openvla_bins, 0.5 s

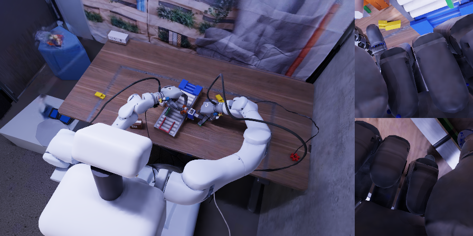R 172 -8 1403, 17 33 93, 71 61 -35, 36, tips -52 -141 240, -49 -188 241, -19 -136 143, 4 -133 146, 21 -137 140. L 37 -64 1303, 32 50 81, 43 -83 35, 21, tips -79 150 215, -78 179 215, -35 142 113, -14 142 110, 7 145 107. Camera 1221, 0 -51 -86

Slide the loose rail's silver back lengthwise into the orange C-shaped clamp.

129 129 133 128 128 128 87 128 128 128 128 128 128 128 128 128 128 128 128 128 128 128 128 128 128 128 128 128 64 128 128 128 128 128 128 128 128 128 128 128 128 128 128 128
